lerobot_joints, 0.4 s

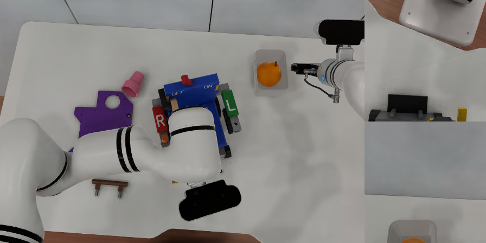R joints 47 100 -84 -57 -150 -68 188, 549 -282 139, 51 2 -86, 2 -100 -1, 48. L joints -80 -106 122 82 115 104 -100, 289 24 179, 6 6 -100, -31 95 3, 48. Camera 160 18 920, 30 1 -95, 2 -100 0
{"right_j1.pos": 46.6, "right_j2.pos": 100.3, "right_j3.pos": -84.2, "right_j4.pos": -56.6, "right_j5.pos": -150.1, "right_j6.pos": -68.4, "right_j7.pos": 187.7, "right_grip.pos": 79, "left_j1.pos": -79.7, "left_j2.pos": -106.4, "left_j3.pos": 122.1, "left_j4.pos": 81.8, "left_j5.pos": 114.9, "left_j6.pos": 104.0, "left_j7.pos": -99.8, "left_grip.pos": 78}

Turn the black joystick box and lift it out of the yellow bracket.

{"right_j1.pos": 44.3, "right_j2.pos": 93.5, "right_j3.pos": -80.6, "right_j4.pos": -53.2, "right_j5.pos": -143.5, "right_j6.pos": -68.4, "right_j7.pos": 178.9, "right_grip.pos": 81, "left_j1.pos": -80.1, "left_j2.pos": -111.8, "left_j3.pos": 127.3, "left_j4.pos": 71.9, "left_j5.pos": 118.9, "left_j6.pos": 97.4, "left_j7.pos": -94.0, "left_grip.pos": 78}
